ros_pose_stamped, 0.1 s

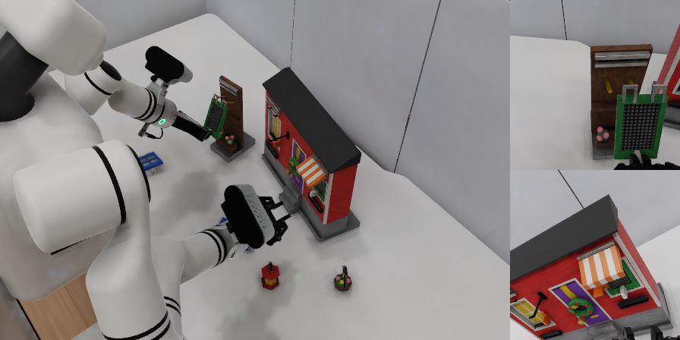R 344 -112 142, 86 21 -46, -5 -87 -50, 22. L 367 169 115, 64 7 -76, 11 -99 0, 6. Camera -104 -627 989, 41 54 -73, 80 -60 0
right_pose: {position: {x: 0.3439, y: -0.1117, z: 0.1417}, orientation: {x: -0.841, y: 0.151, z: -0.475, w: 0.211}}
right_gripper: {position: 0.0219}
left_pose: {position: {x: 0.3671, y: 0.1688, z: 0.1151}, orientation: {x: -0.937, y: -0.051, z: -0.344, w: 0.021}}
left_gripper: {position: 0.0057}

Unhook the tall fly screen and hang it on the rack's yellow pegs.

right_pose: {position: {x: 0.3437, y: -0.1116, z: 0.1417}, orientation: {x: -0.841, y: 0.151, z: -0.475, w: 0.211}}
right_gripper: {position: 0.0218}
left_pose: {position: {x: 0.3669, y: 0.1733, z: 0.1112}, orientation: {x: -0.937, y: -0.058, z: -0.344, w: 0.022}}
left_gripper: {position: 0.0019}
